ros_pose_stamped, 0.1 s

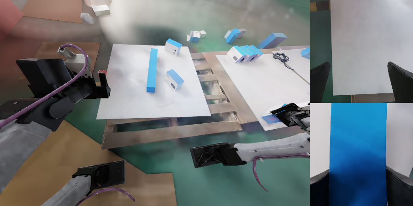R 151 -828 49, 35 -74 -58, -90 -43 -1, 62. L 378 261 187, 79 -11 -60, -14 -99 0, 87. Camera 113 57 557, 39 -12 -91, -14 -99 7
right_pose: {position: {x: 0.1511, y: -0.8275, z: 0.0491}, orientation: {x: 0.749, y: -0.476, z: 0.391, w: 0.243}}
right_gripper: {position: 0.0620}
left_pose: {position: {x: 0.3781, y: 0.2606, z: 0.1872}, orientation: {x: 0.893, y: -0.063, z: 0.444, w: 0.031}}
left_gripper: {position: 0.0867}

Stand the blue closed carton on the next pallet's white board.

right_pose: {position: {x: 0.1510, y: -0.8276, z: 0.0491}, orientation: {x: 0.750, y: -0.476, z: 0.390, w: 0.244}}
right_gripper: {position: 0.0215}
left_pose: {position: {x: 0.3780, y: 0.2603, z: 0.1871}, orientation: {x: 0.893, y: -0.063, z: 0.444, w: 0.030}}
left_gripper: {position: 0.0870}
